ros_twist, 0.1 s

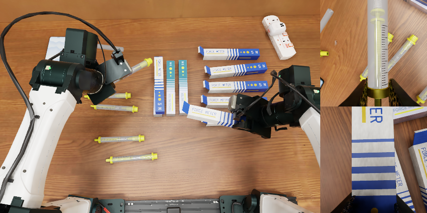R 243 -200 155, 11 47 -87, 97 -25 -1, 32. L 352 181 212, 38 -10 -92, -82 -50 -28, 21. Camera 68 26 801, 34 0 -94, -3 -100 -1

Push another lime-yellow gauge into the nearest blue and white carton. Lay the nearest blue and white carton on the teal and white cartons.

right_twist: {linear: {x: 0.006, y: 0.019, z: -0.001}, angular: {x: 0.00, y: 0.00, z: 0.00}}
right_gripper: {position: 0.029}
left_twist: {linear: {x: -0.021, y: 0.007, z: 0.003}, angular: {x: 0.06, y: -0.07, z: -0.64}}
left_gripper: {position: 0.000}
